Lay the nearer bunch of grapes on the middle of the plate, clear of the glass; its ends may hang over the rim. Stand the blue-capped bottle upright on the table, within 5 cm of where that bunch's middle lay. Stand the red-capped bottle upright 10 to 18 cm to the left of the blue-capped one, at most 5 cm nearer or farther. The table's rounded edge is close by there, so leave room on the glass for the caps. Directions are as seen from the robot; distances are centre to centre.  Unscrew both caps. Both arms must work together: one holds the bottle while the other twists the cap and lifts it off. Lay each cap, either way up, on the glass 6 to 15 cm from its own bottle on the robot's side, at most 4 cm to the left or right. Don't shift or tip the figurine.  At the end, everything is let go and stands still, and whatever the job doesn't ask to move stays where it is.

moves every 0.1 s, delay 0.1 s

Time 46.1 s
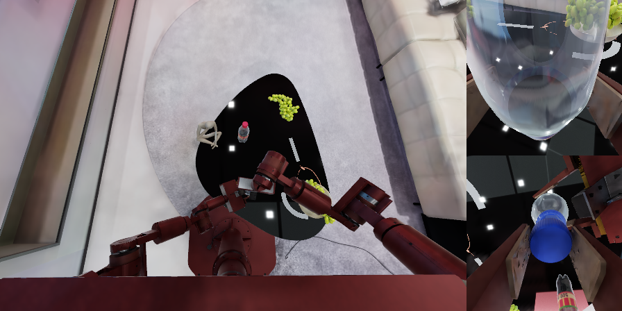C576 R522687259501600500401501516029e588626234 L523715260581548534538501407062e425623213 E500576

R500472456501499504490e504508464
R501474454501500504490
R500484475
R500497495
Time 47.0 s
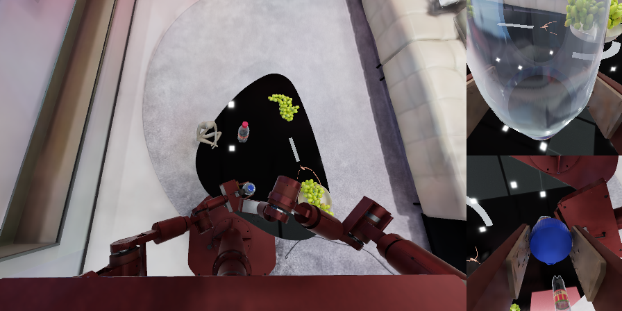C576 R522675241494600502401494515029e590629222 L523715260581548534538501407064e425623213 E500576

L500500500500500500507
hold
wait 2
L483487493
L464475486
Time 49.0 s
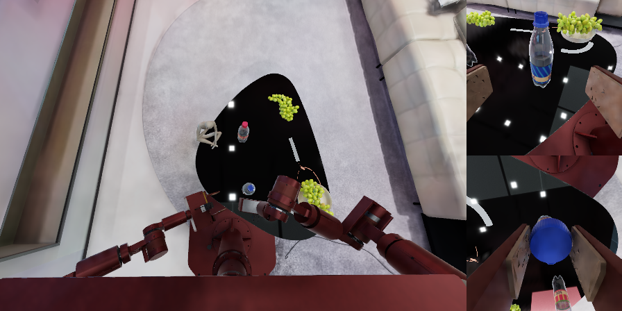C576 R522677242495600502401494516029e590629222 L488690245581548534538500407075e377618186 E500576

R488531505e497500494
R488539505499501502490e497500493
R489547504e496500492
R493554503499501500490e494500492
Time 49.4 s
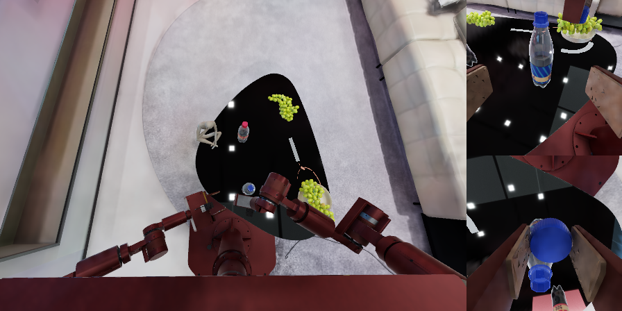C576 R517692244492600500402493519029e589629220 L488690245581548534538500407075e377618186 E500576

R497558501e494500491
R503560498e494500491
R506557495e495500490
R510554493501499500490e495500491
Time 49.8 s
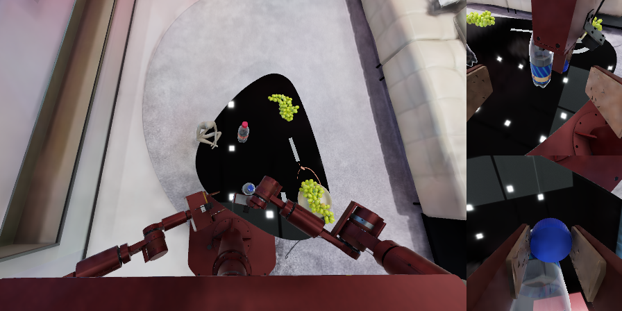C576 R517717244492600499402493519029e586629216 L488690245581548534538500407075e377618186 E500576

R516550490502499499490e496500492
R516542489502499499490e496500492
R515533490501498499490e496499494
R513524492e497500496
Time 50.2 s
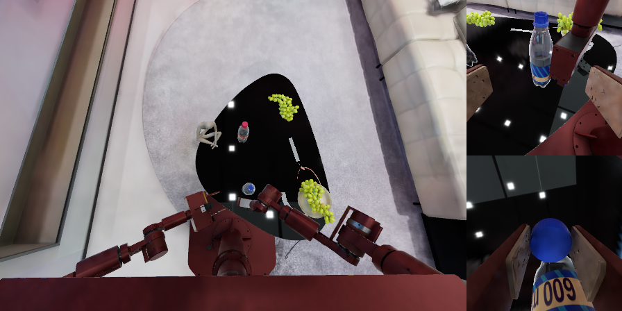C576 R523737240494600501402493518029e585629213 L488690245581548534538500408075e377618186 E500576

R507513495e498500498
R502504498e498500499
hold
hold
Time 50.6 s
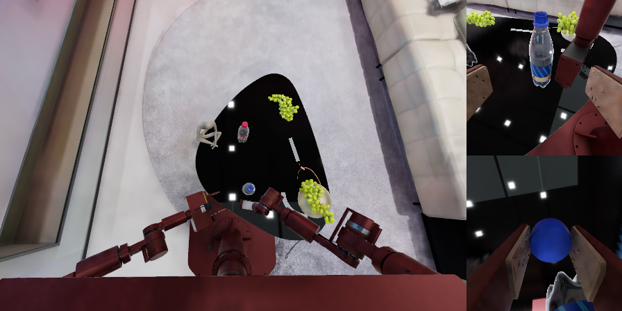C576 R526742238494600501402494517029e584629211 L488690245581548534538500408075e377618186 E500576

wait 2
R499506501
R500512501
R500509501
R499505501e489498494
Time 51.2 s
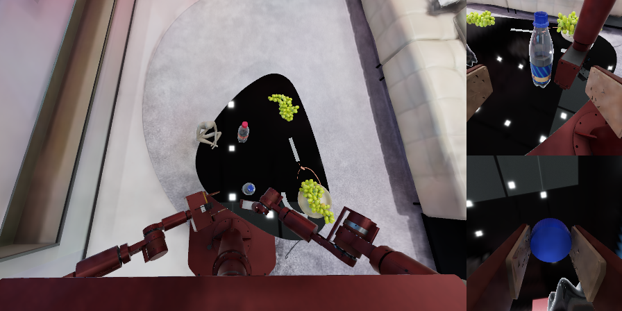C576 R526745238494600502402494517029e582629212 L488690245581548534538500408075e377618186 E500576

R499505500e489498493
R499504499
R500502500
R500501500501500499515
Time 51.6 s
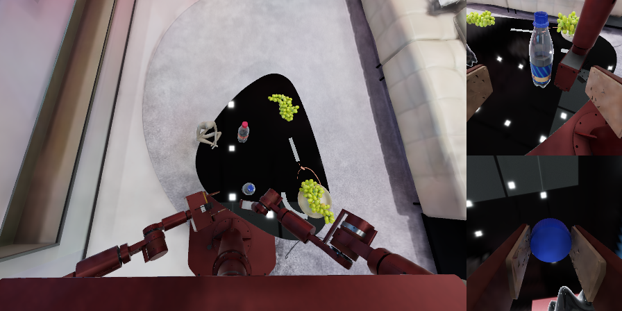C576 R526747238494600501402494516029e579628211 L488690245581548534538500407075e377618186 E500576

R500500501501500499515
R499499500500500500507
hold
hold
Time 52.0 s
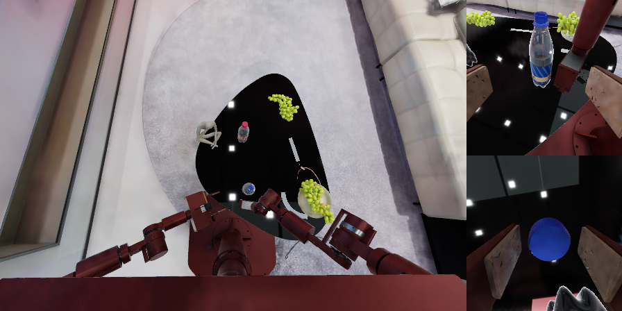C576 R526748238495600502401494516044e579628210 L488690245581548534538500407075e377618186 E500576

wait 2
R500490501
R500481500
R501470499
R503462499
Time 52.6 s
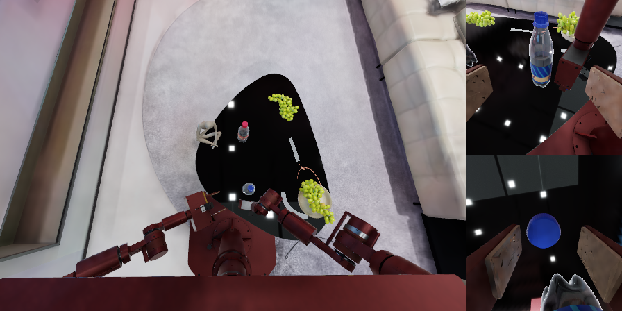C576 R525741238494600502401494515044e582629208 L488690245581548534538500407075e377618186 E500576

R504460498
R502459499
R502459499
R503460499
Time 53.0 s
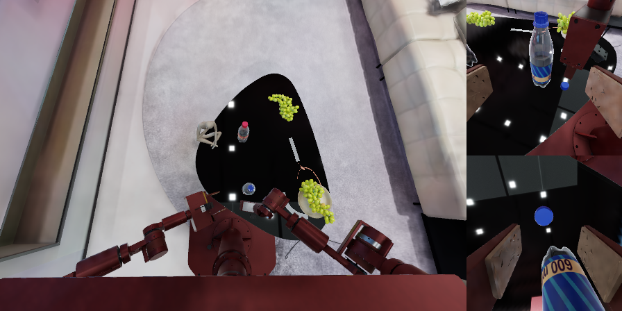C576 R526724238494600502401494515043e589629203 L488690245581548534538500407075e377618186 E500576

R502459499
R502459499
R501460500500508500531
R501461500499516500531
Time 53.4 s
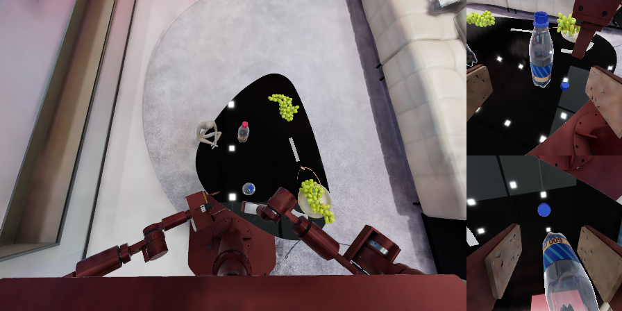C576 R527706237495600502402494518055e592629199 L488690245581548534538500407075e377618186 E500576

R501461500499518500507
R501461500499518499500
R501461499499517499500
R501462499499517499500
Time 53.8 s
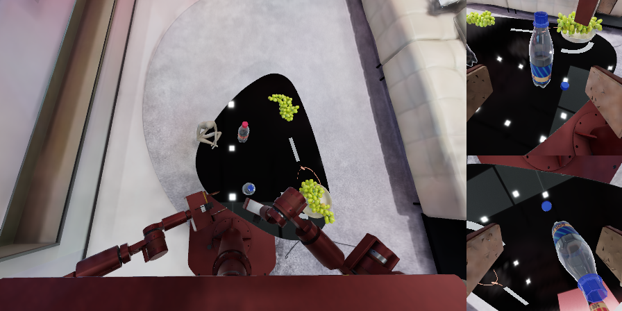C576 R528689237497600502410496544074e588627195 L488690245581548534538500407075e377618186 E500576

R500478500500510500500
R500495500
hold
hold
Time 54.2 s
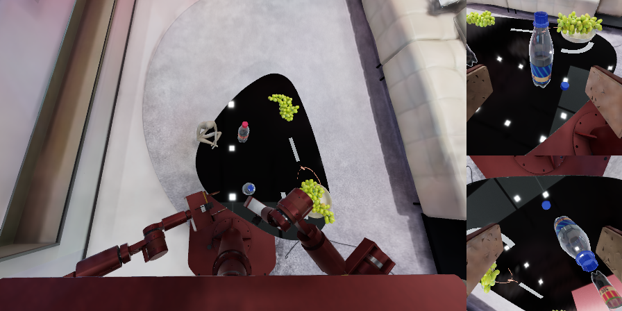C576 R527681237497600502416496554074e584627193 L488690245581548534538500407075e377618186 E500576

hold
B501502506
B501504511
B501507516
B501508519
B501509520
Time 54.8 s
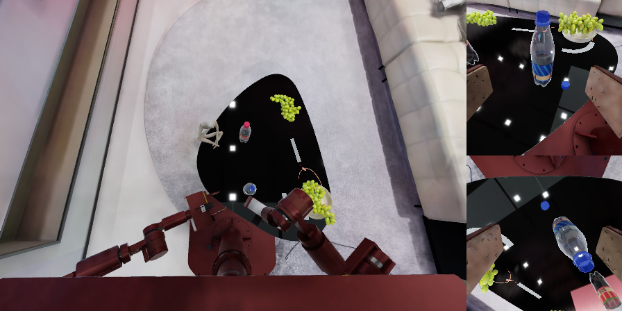C576 R530685237497600502416496554074e586631193 L490694246581548533538500407075e379622187 E500576

B502509520
B502509520
B502509521
B502509521
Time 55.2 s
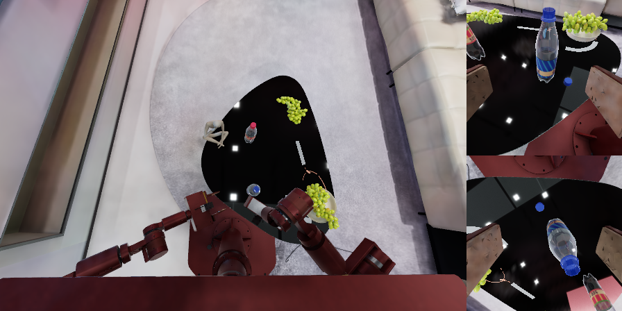C576 R528685234497600502416496554074e585631190 L489694242581548534539500408075e378622182 E500576

B501509521
B501509521
B501509520
B501509520
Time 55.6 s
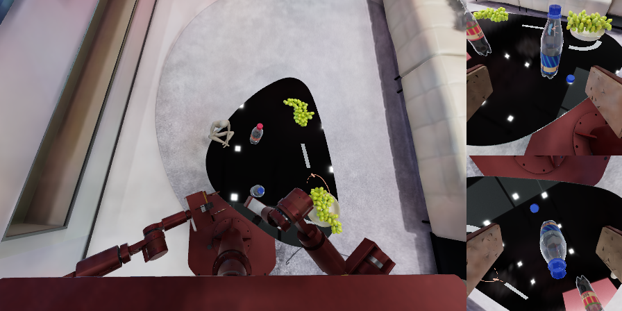C575 R528680238497600502416496554074e585626194 L489689246581548533538500407075e378617187 E500576

B501509520
B501509520
B501509521
B501509521
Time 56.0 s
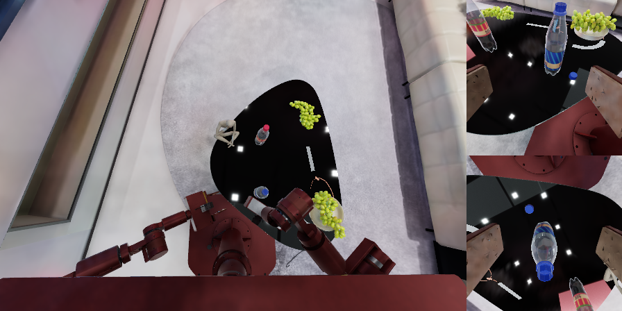C576 R525683234497600502416496555074e581629190 L486692243582548533537500407075e374620185 E500576

B501509521
B501509521
B501509520
B501509520
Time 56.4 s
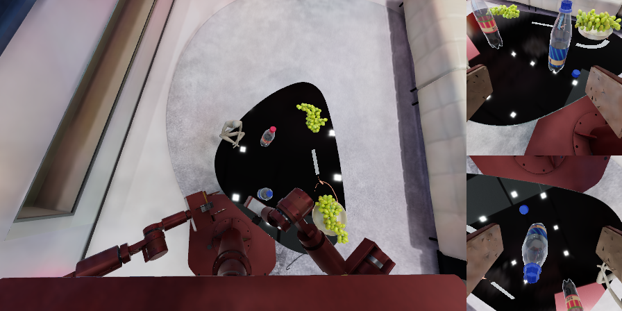C576 R527682235497600502416496554074e584627191 L487690243581548534538500408075e377619184 E500576

B500509520
B500506515
B500504509
hold
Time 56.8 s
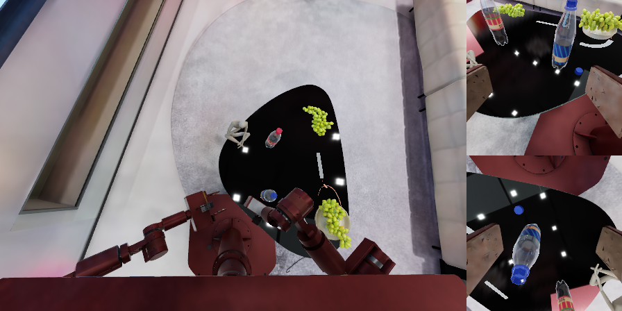C575 R527684239497600502417496555074e583630195 L487693248582548533537500407075e375622190 E500576

hold
hold
hold
R502502507500502499500e499501504
R510508527501506497500e497502514
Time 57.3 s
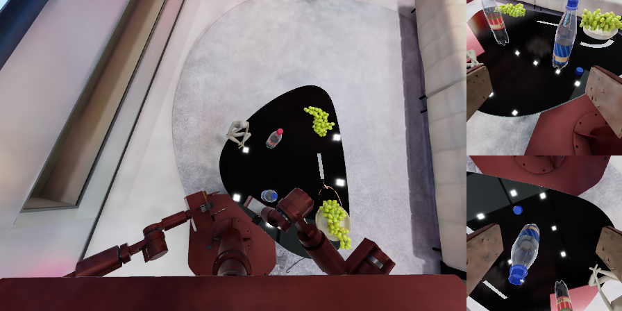C575 R527685240497600502417497556074e582630196 L487693248582548532537500407075e375622191 E500576

R521513552503512495500e495503527
R530515572504518494500e494503539
R538514586504522494500e492501550
R543508595504524495500e490498559
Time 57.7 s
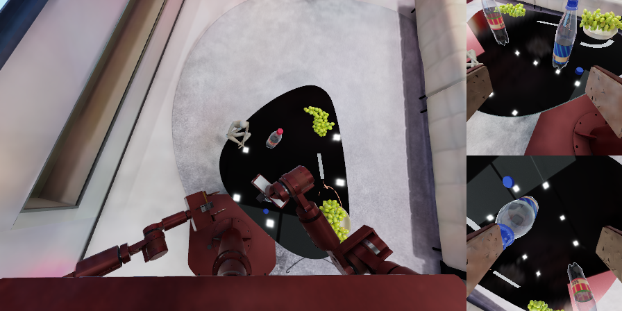C575 R538691264506600505431500572074e580631209 L487693248582548532537500407075e375622191 E500576

R545502595502526496500e490492564
R541496590501526499500e490486567
R534491583501524502500e491481565
R524486573501522504500e492477561
